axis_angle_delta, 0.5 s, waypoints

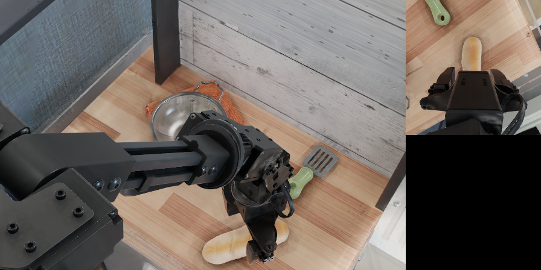R 263 -34 49, 0 -1 -100, -54 -84 1, 55. Camera 25 -153 627, 44 33 -83, 60 -80 0

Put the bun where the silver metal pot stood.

position: 0.3 0.1 -1.6; rotation: 0.12 -0.96 -0.24 0.8; gripper: 5.5
